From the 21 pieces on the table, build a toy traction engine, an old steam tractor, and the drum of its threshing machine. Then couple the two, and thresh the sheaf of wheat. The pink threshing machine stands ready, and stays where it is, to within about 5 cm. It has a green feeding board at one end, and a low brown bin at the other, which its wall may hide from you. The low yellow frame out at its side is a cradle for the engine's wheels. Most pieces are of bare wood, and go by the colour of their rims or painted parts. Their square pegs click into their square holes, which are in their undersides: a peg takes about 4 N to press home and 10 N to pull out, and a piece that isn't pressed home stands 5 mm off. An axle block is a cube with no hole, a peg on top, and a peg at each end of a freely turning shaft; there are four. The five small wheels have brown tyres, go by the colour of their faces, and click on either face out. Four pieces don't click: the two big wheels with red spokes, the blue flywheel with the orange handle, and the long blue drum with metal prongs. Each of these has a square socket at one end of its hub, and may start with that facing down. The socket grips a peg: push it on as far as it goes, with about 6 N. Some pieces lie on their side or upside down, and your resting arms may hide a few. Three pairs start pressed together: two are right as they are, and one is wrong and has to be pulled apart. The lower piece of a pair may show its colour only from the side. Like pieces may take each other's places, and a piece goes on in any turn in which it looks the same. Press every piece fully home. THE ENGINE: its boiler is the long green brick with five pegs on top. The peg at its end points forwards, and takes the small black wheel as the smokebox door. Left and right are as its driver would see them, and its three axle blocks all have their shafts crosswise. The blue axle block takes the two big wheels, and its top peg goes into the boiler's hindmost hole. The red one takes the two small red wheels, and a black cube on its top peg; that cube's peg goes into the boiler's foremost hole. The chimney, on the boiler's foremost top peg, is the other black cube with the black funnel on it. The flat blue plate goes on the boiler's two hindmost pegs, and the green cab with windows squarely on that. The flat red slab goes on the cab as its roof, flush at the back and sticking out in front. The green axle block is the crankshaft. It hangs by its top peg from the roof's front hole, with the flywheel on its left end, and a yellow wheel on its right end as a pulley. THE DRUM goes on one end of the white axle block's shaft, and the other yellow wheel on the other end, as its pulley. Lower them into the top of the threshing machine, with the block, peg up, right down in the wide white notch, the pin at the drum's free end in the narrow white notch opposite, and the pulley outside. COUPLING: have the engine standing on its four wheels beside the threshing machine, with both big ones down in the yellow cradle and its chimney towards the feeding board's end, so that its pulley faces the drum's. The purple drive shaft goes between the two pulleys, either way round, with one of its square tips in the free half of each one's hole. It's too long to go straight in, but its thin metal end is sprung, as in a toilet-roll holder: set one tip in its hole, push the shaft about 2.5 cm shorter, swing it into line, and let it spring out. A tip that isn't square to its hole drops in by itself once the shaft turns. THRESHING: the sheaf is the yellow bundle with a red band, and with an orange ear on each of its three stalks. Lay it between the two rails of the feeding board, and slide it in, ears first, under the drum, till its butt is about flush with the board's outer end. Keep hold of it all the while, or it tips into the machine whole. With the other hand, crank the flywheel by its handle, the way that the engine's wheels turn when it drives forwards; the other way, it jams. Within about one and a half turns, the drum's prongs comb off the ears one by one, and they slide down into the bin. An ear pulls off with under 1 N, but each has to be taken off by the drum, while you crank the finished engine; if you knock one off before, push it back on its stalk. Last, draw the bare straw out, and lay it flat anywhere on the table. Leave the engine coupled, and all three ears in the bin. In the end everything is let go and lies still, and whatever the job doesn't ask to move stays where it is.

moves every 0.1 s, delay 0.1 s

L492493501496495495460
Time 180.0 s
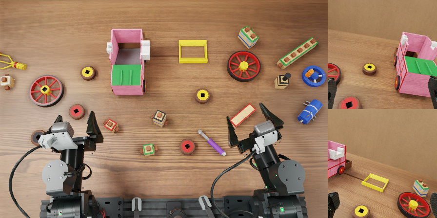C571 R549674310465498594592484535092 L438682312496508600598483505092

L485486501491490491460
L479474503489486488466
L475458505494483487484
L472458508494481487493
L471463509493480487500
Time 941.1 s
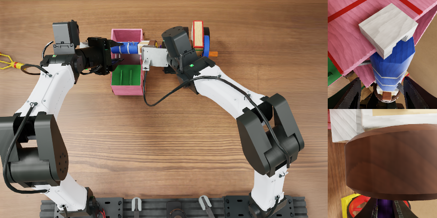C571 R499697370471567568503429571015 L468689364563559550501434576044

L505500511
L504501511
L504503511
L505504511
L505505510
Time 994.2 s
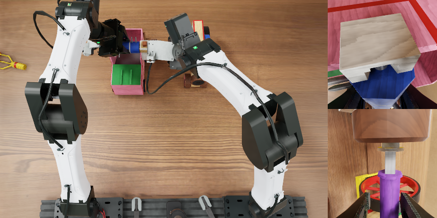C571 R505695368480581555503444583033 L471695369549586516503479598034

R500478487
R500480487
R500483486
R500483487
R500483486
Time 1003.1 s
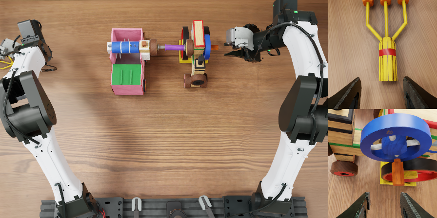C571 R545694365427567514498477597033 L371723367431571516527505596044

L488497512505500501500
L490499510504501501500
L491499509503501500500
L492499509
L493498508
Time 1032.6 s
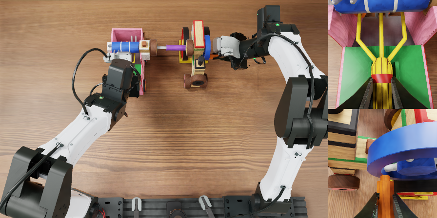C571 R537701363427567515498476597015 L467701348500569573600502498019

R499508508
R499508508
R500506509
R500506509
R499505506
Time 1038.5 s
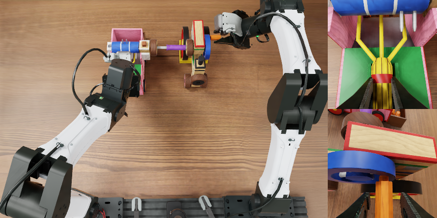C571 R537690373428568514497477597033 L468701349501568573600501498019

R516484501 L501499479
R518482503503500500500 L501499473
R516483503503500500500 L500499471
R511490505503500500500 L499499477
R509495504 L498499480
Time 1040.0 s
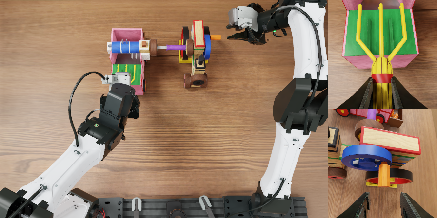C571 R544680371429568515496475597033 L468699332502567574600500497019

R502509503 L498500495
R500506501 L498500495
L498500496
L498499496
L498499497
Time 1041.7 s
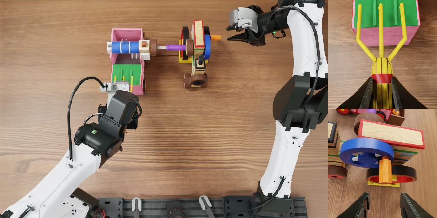C571 R545682371428568513497478597033 L467696321497575567600505499019

R500498501 L500485473501482493490
R500498501 L498494475503478495490
R500498501 L497501477505475496490
R500498501 L496502486505479497490
R500498501 L497514495508477498490
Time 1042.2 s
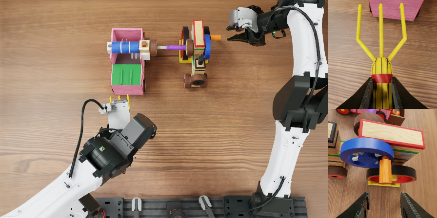C571 R545682371428568513497478597033 L467696306486577562598504517019

R500498501 L499528498509476501490
R500498501 L498528499507481502490
R500498501 L498527505508483501490
R500498501 L501528510510486500490
R500498501 L502537509508487502490
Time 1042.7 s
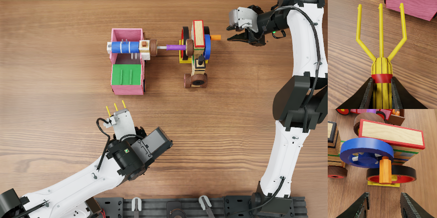C571 R545682371428568513497478597033 L468706305472572563593502538019

R500498501 L498527505505491503490
L497523504504493503490
L497521504504495502490
L496525502502496503490
L495522501501497503490
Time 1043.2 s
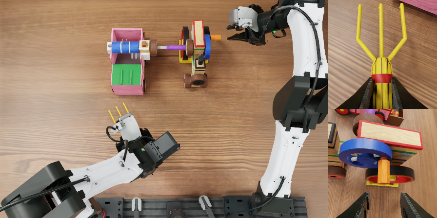C571 R545682372428568514497477597033 L469718307466569564589501546019

L497514502501498502490
L497511501
L497511501
L496512501501499503490
L496512501500499503490
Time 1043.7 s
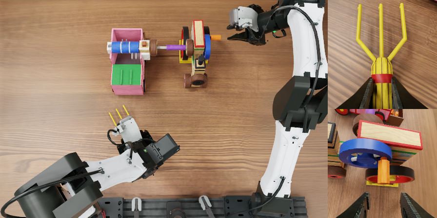C571 R545682372428568514497477597033 L469723307465568564588500548019

L497511501
L497510501
L497509500
L497507500
L497506501
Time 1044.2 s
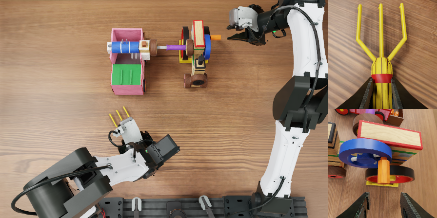C571 R545682372428568514497477597033 L469726307464568564588501548019

L497505501
L497504500
L497504500
L497504501
L497503501
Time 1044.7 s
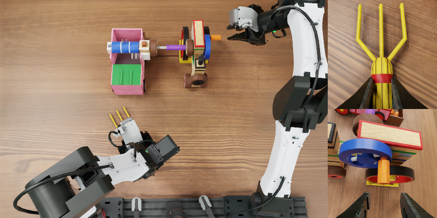C571 R545682372428568514497477597033 L469727307464568564587500548019

L497504500
L498504499
L499504498
L500504498
L500504498
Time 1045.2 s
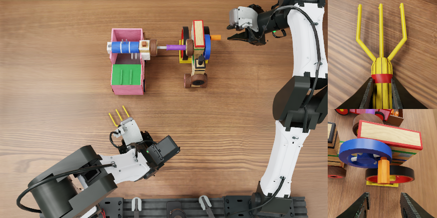C571 R545682372428568514497477597033 L468726307463565566587501548019

L500504497
L500504497
L500504497
L500502499499500500490
L499500501
L499500501500500500523
L499500501500500500523
L499499501500500500518
L501496503
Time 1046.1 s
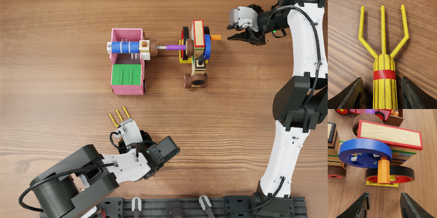C571 R545682372428568514497477597033 L468727307462566565588503548040

L501496503
L501496503
R502496506503502505500 L502489500
R504491512505504509500 L504482496
R506488513506505514500 L509472495
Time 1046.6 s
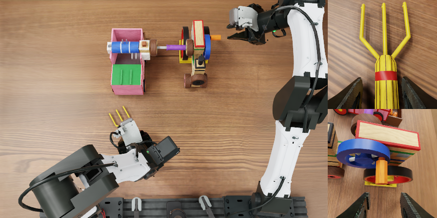C571 R545681373427566516497474596033 L467727306461566564587505548041

R508488509504506516500 L516464498505500495500
R506489503501505513500 L520469503506499493500
R501488497499503509500 L518470504507499492500
R498487495499501506500 L514472503506499494500
R499490495499501504500 L514471503506499494500
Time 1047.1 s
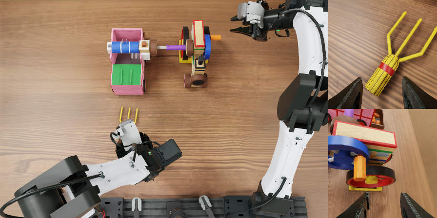C571 R547680378421556524506468595033 L467719303459566562587509548041

R500492496499501503500 L515473505506500494500
R500493496 L514476505506500494500
R501494496 L512477504505500494500
R501497497 L512478504505500495500
R502500499 L513478504505500495500
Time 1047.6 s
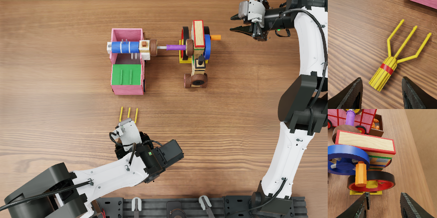C571 R547678377419554524507469595033 L467714302459566563587508549041

L513479504505500495500
R500502500 L512480505505500494500
R500502500 L512483505505500494500
L511485505505500495500
L510487504505500496500
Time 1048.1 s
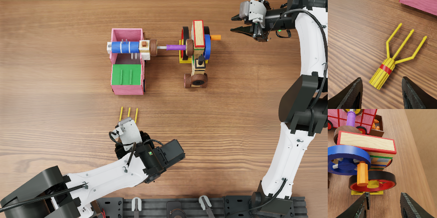C571 R547678377419553524508470595033 L468711302460566563587507549041

L510487504504500496500
L510487505504500496500
L511488505505500495500
L508490504504500496500
L504493503503500498500
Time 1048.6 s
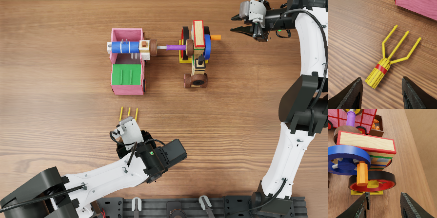C571 R547678377419553524508469595033 L470709302461566564587504549041

L502495503
L500497502
L499498501
hold
hold
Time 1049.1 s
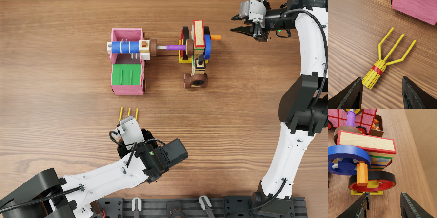C571 R547678377419553524508469595033 L471708303462566565587501549041

hold
hold
hold
hold
hold
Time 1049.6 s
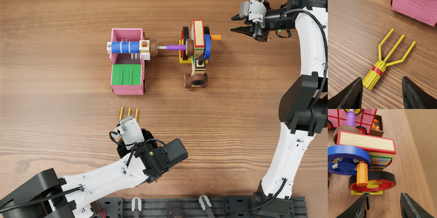C571 R547678377419553524508469595033 L471707303462565566587501549041

hold
hold
hold
hold
hold
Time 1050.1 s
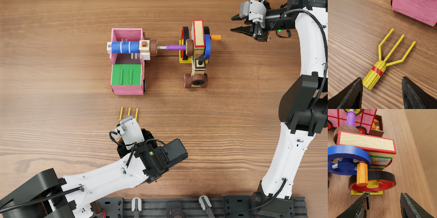C571 R547678377419553524508469595033 L471707303462565566587501549041

hold
hold
hold
hold
hold
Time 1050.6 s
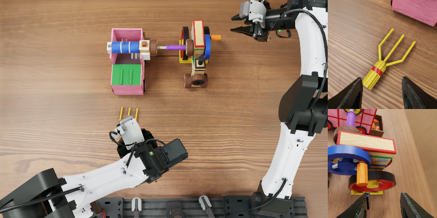C571 R547678377419553524508469595033 L471707303462565566587501549041

done
